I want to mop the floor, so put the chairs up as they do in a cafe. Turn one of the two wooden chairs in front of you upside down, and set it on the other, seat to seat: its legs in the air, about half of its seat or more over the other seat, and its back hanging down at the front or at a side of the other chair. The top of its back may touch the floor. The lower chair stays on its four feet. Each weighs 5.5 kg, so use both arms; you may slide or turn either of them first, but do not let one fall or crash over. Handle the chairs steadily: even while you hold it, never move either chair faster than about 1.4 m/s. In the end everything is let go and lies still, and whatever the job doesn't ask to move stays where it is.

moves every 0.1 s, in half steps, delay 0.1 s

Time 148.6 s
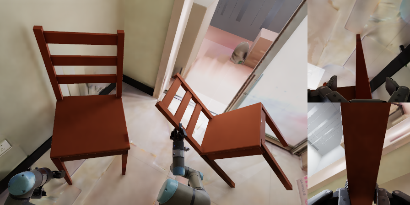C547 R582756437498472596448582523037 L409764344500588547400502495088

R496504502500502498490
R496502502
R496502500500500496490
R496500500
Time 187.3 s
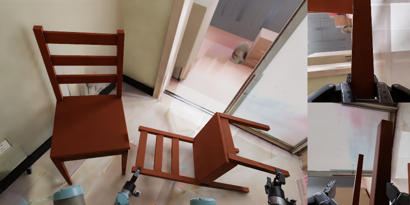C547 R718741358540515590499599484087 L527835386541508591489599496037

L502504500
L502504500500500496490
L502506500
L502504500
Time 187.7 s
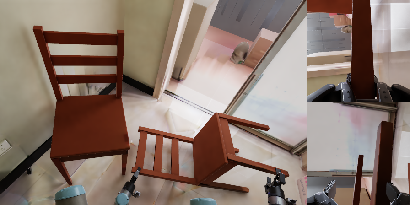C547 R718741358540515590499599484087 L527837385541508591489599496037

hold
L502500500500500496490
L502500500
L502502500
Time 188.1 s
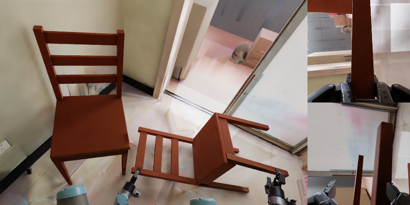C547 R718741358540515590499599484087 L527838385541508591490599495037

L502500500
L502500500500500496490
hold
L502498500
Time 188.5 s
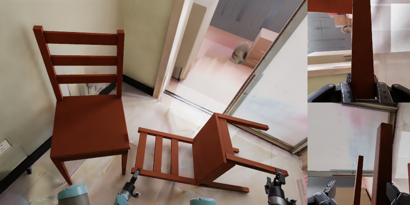C547 R718741358540515590499599484087 L527839385541508591491599495037

L502498500
L502500500500500496490
hold
L502498500
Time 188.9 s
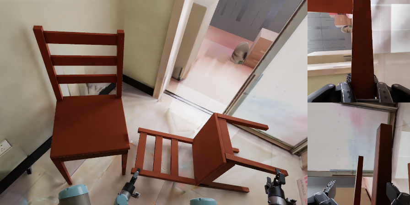C547 R718741358540515590499599484087 L527840385541508591491600495037

L502498500498498496490
L502500500
hold
L502496502498500498490
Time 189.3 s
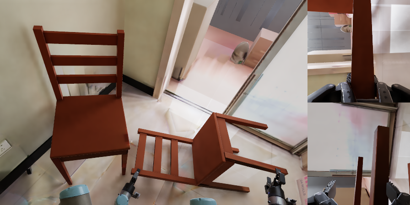C547 R718741358540515590499599484087 L527841385540509591492600494037

L502494502496500496490
L502494502494500495490
L502490502494498495490
L504484504493498493490
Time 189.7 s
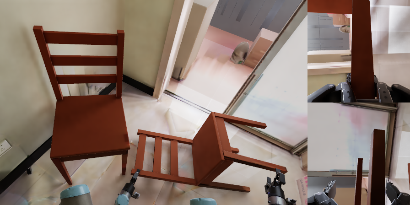C547 R718741358540515590499599484087 L527843385540511591492599492037

L504480504493498493490
L504490502494500495490
L504488502496500496490
L504488502495500493490
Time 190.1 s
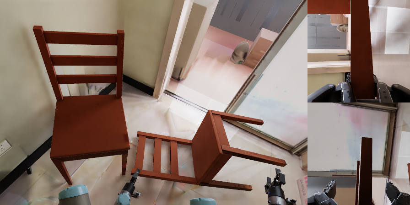C547 R718741358540515590499599484087 L527842385540515590495599486037

L504488504496498496490
L504486504494498495490
L503478506493498491490
L503468506493498491490
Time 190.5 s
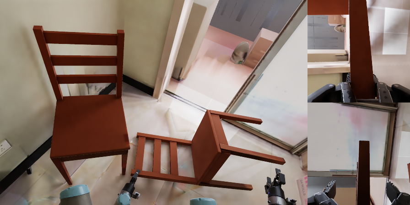C547 R718741358540515590499599484087 L527842385539517590496598483037

L506484503497500494490
L505462509495498489462
L503470506495498493463
L500500500500500500461
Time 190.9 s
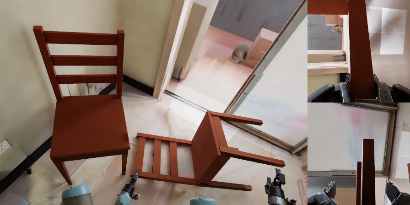C547 R718741358540515590499599484087 L526849383540520589491598482040

L500500500500500500460
L507482511498498498460
L504470502
L504468504
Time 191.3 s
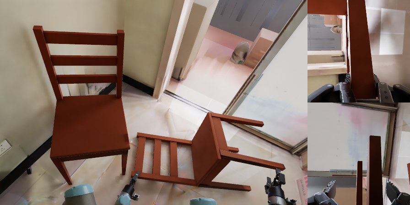C547 R718741358540515590499599484087 L527851383541520589490598483040

L505470507
L506488505
L504492502
L502492500
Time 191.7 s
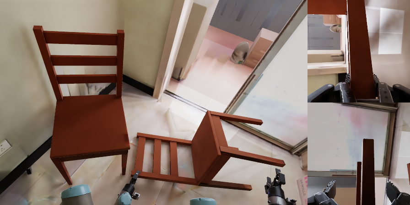C547 R718741358540515590499599484087 L526848383540521589490598482040

L500492500
L500492500
L502492500
L502492502
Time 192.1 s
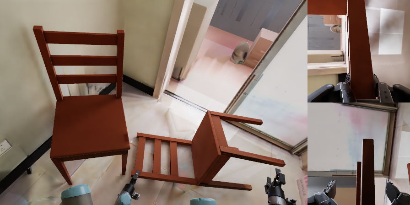C547 R718741358540515590499599484087 L526847383540520589491598482040

L502492502
L502492502
L502492502
L502490502
L502490502
L502488502
L502488502
L502486504
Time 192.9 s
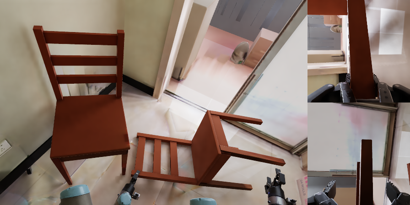C547 R718741358540515590499599484087 L526846383540520589491598482039

L502486504
L504484504
L504484502
L504486502
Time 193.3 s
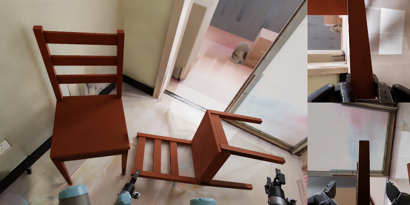C547 R718741358540515590499599484087 L526845384540520589491598482039

L504486502
L504486502
L504484504
L504484504
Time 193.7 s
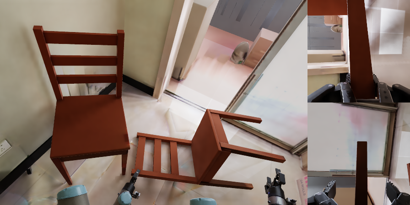C547 R718741358540515590499599484087 L526843384540520589491598482038

L504486504
L504488502
L504490500
L504492500
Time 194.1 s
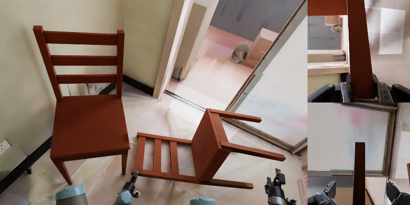C547 R718741358540515590499599484087 L526842384540520589491598482038

L504494500
L504496500
L504496500
L504496500
L504496500
L502496500
L502496500
L502496500
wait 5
R510504519
R520506538 L502498500
R533508566
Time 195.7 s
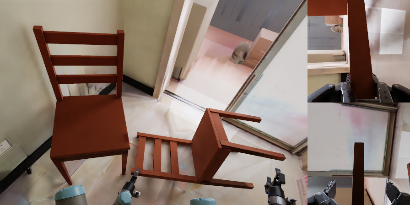C547 R719742361540515590499599484087 L526841384540520589491598482038

R538510577
R541512587
R542512587498498502500
R537510579498498502486
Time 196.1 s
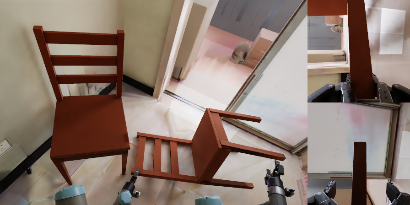C547 R726743375540516590499599483087 L526841384540520589491598482038

R534510570498498502486
R526510553500500500475
R523506547500500500487
R517506532500500500477
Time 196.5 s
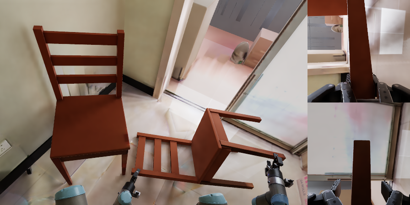C547 R732745387539517590499598483060 L526841384540520589491598482038

R513504526500500500489
R508504515500500502484
R505500511500500500494
R502500504500500500491
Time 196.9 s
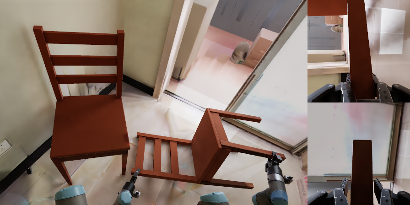C547 R733745389539517590498598482043 L526841384540520589491598482038

hold
R500500500500500500494
hold
R500500500500500500495 L502500500
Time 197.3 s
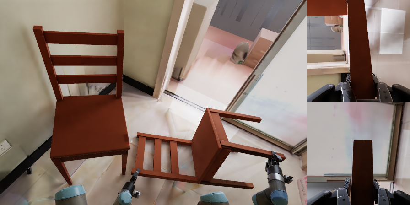C547 R733746390539517590498598482037 L526841384540520589491598482038

hold
R500500500500500500495
hold
R500498498500500500495 L502500500
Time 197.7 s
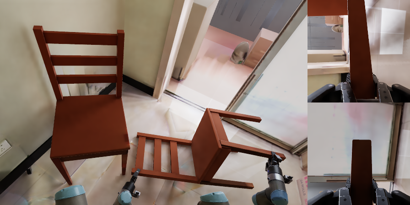C547 R733746390539517590498598482035 L527841384540520589491598482037

R500498498500500500495
R498498498500500500490
hold
hold
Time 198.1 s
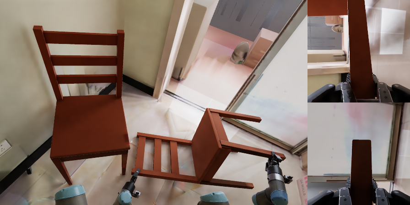C547 R733746390539517590498598482035 L527841384540520589491598482038

hold
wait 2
L502502498500500500514
L500502498
L500502496500500500509
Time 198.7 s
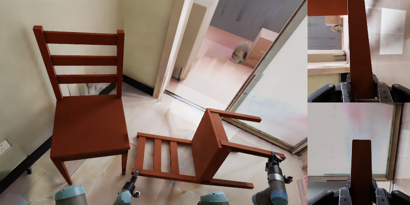C547 R733746390539517590498598482035 L527841384540520589491598482042

L498504496
L496506498
R498496500 L498506498500500500505
R498496500 L498506498500500500513
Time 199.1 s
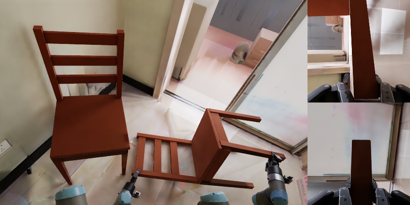C547 R733746389539517590498598482035 L527841384540520589491598482047

R498496500 L498506498500500500512
L494508495500500502515
L494508495500500502508
L493508491500500502514
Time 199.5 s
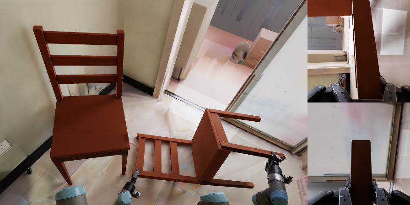C547 R733746389539517590498598482035 L527841384540519589492598483067

L493506489500500502506
L488502481500500502506
L485500472
L487500474
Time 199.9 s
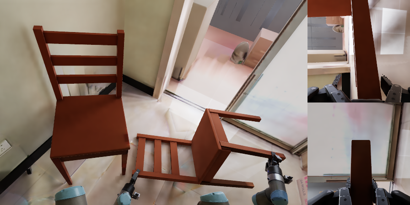C547 R733746389539517590498598482035 L525841381540519590491598483073

L487500474
L487498474
L484496466
L483496468
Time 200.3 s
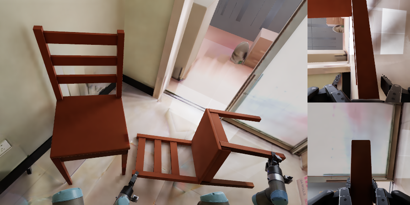C547 R733746389539517590498598482035 L524839376540519590491598483073

L487500476
L478486459498500502506
L470472440498500502506
L464452426498500500514
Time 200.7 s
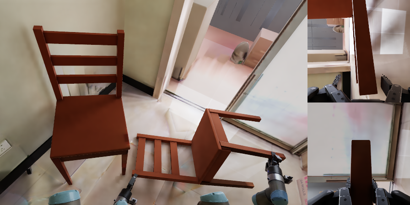C547 R733746389539517590498598482035 L520836369540520589491598483079

L467450432500500500508
L476450449500500500508
L480454464
L488474483
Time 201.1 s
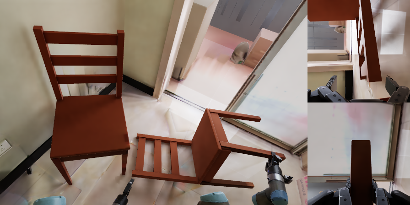C547 R733746389539517590498598482035 L516826359540519590492598483087

L493492491
L496506496
L496506496
L500500500
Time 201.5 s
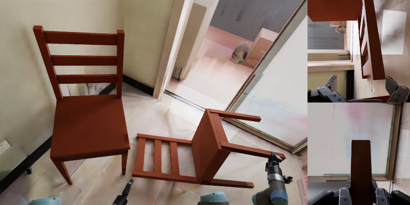C547 R733746389539517590498598482035 L515825358540519589492598483087

L500500500
hold
L498504498
L496504500
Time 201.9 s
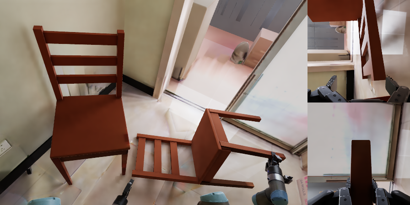C547 R733746389539517590498598482035 L515824358540519589491598483087

L498504500
L498504500
L498504500
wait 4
R500496500
R500494500
R498492502
R498490502502500498490
R498486504
R495484506503498494490
R495480508503498494490
R493478509503496494490
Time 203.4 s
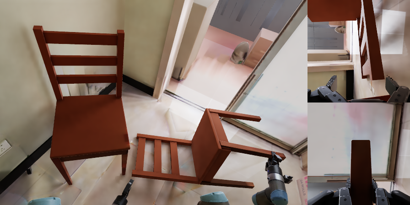C547 R733745390539516591499599483035 L515825358540519589491598482087

R490470513503496494490
R486456519505494491490
R481442526505492489490
R476424534508490485490
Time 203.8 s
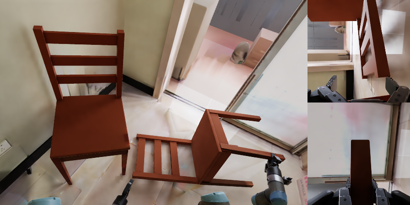C547 R734751388540519590495598482036 L515825358540520589491598482087

R471392547510488481490
R464386548511486477462
R500500500500500500461
R500500500500500500461
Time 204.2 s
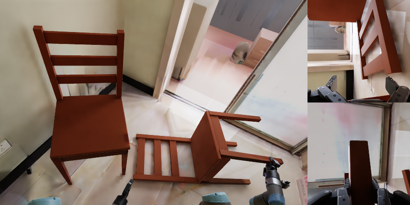C547 R736761384542522588490597480040 L515825358540520589491598482087

R497478510502498496460
R501484508502498498460
R502502496500500498461
R505510492
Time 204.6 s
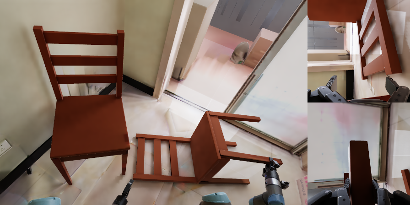C547 R736759385541521589491598481039 L515825358540520589491598482087

R509516489
R510522485
R507514491
R505508494
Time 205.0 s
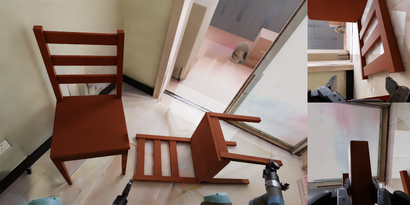C547 R737761384541521589492598481039 L515825358540520589491598482087

R506510497
R504510496
R504510496500500502514
R504510496
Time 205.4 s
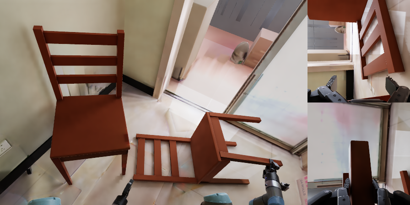C547 R737761384541521589493598481039 L515825358540520589491598482087

R506510497
R504510498
R504508498500502502494
R502504500500502502494
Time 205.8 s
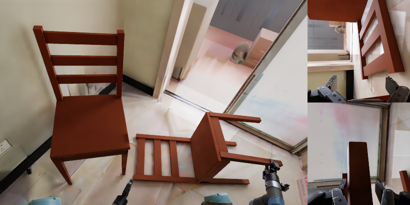C547 R737762384541521589492598481053 L515825358540520589491598482087

R500504498
R498502498500500500504
R498502498500500500512
R498500498500500500511
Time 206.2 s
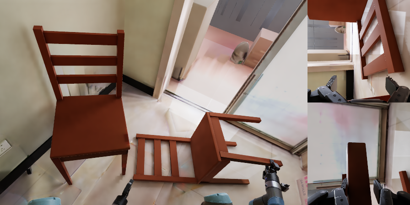C547 R737762383541521589491598481052 L515825358540520589491598482087

R502498496502498498514
R506496497506496497507
R513496495509496495506
R513498495510496497500
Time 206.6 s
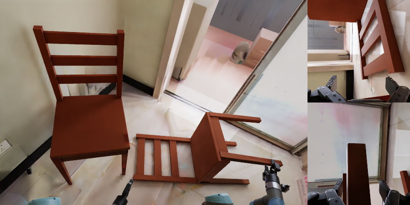C547 R738762383540518590493598484066 L515825358540520589491598482087

R513498495510496497500
R511498495510496497500
R511498493508496497500
R511498493506496497500
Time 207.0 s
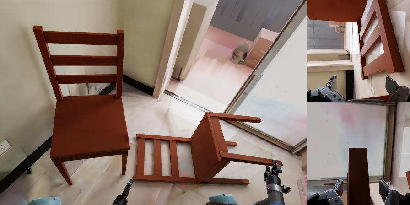C547 R740761382538512592495599489066 L515825358540520589491598482087

R509498493506496497500
R509500495506498497500
R507500493506498499500
R507500495504498498500
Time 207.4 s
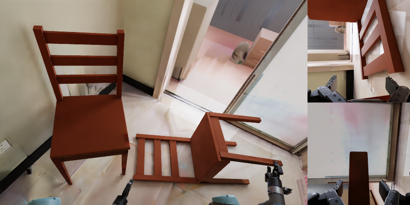C547 R741761381536507593497600493066 L515825358540520589491598482087

R505498494504498498500
R505498494504498498500
R505498494504498498500
R505500494
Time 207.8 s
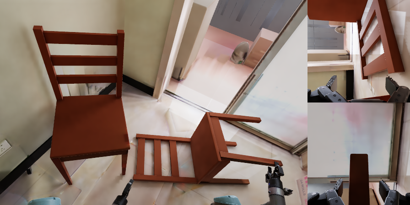C547 R742761380535505594498600496066 L515825358540520589491598482087

R502500496504498498500
R505498494
R505498494504498498500
R505498494504498498500
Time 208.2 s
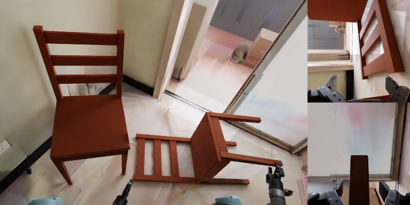C547 R742761379534503594499600498066 L515825358540520589491598482087

R505500494
R505500494504498498500
R505500494
R502500496
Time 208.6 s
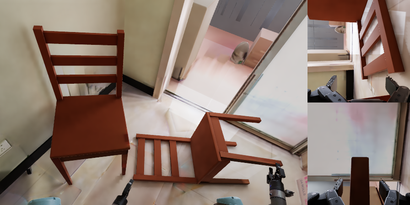C547 R743761378533500594500600500066 L515825358540520589491598482087

hold
R500498498
R498498496
R500500500
R500500500
hold
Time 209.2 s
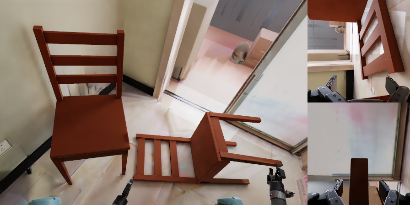C547 R743761377533500594500600500066 L515825358540520589491598482087

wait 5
R501498512500500500494
R504498523500500500494
R504498533500500500486
R506498535500498500491
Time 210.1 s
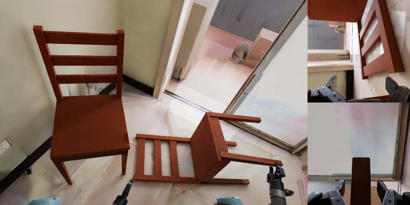C547 R743760381533500594500600500059 L515825358540520589491598482087

R505498529500498502485
R504500521500500502493
R501502510500500502490
R501500506
